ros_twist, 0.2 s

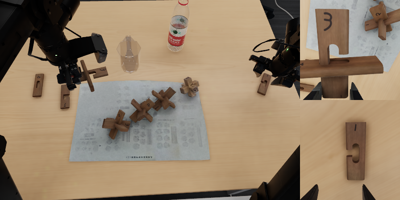R 398 -421 66, 17 -5 -98, -52 -85 -5, 45. L 343 164 193, 2 -12 -99, -96 -28 2, 28. Camera -1 4 704, 46 -5 -88, -5 -100 3

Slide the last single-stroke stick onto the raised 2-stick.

right_twist: {linear: {x: -0.015, y: -0.032, z: -0.005}, angular: {x: -0.04, y: 0.12, z: 0.03}}
right_gripper: {position: 0.046}
left_twist: {linear: {x: 0.000, y: 0.000, z: 0.000}, angular: {x: 0.00, y: 0.00, z: 0.00}}
left_gripper: {position: 0.000}
